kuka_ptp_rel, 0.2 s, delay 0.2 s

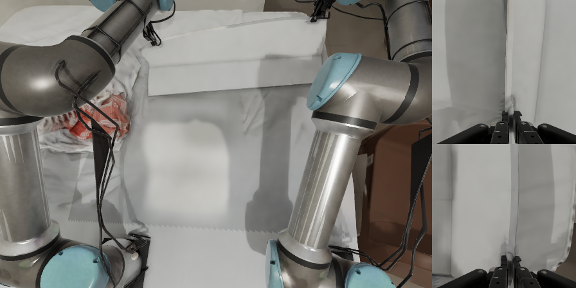R joints 79 -33 36 -107 -85 72, 923 -334 149, 26 4 -97, 96 12 26, 9. L joints 82 -44 55 -103 -95 -112, 807 306 116, 1 -9 -100, -97 -24 1, 9. Camera 81 1 757, 41 4 -91, 6 -100 -2

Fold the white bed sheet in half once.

R: PTP_REL {A1 0.06, A2 1.30, A3 -1.01, A4 -0.30, A5 -0.01, A6 0.05}
R: GRIP(0.0)
L: PTP_REL {A1 -0.14, A2 0.85, A3 -0.38, A4 -0.37, A5 0.42, A6 -0.38}
L: GRIP(0.0)
